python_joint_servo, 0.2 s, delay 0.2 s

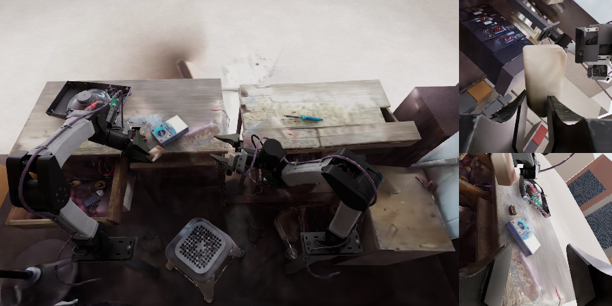R joints 48 101 45 65 -30 -45, 281 9 211, 20 97 12, 63 -22 75, 65. L joints -4 96 74 -66 57 -28, 257 231 190, -4 -84 -55, 42 -51 75, 21. Camera -183 -17 908, 53 -3 -85, -3 -100 1
right.servo_j([0.840, 1.770, 0.782, 1.131, -0.530, -0.782])
right.gripper.move(0.065)
left.servo_j([-0.069, 1.668, 1.284, -1.158, 0.992, -0.495])
left.gripper.move(0.021)

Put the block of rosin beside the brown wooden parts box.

left.servo_j([-0.224, 1.699, 1.264, -0.798, 1.220, -0.992])
left.gripper.move(0.000)
